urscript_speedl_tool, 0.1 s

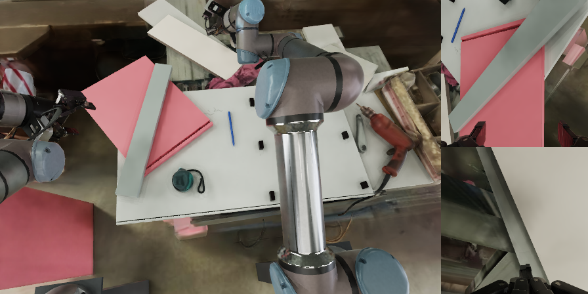R 16 737 894, -40 72 56, -82 0 -58, 0. L -338 628 374, 43 82 39, -60 58 -55, 87. Camera 772, 6 90 43, 100 -7 0

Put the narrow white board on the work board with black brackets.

speedl(in_tool([-0.142, -0.006, -0.147, 0.03, -0.02, 0.00]), a=5) # right
rq_move(137) # right
speedl(in_tool([0.000, 0.000, 0.000, 0.00, 0.00, 0.00]), a=5) # left
rq_move(1) # left
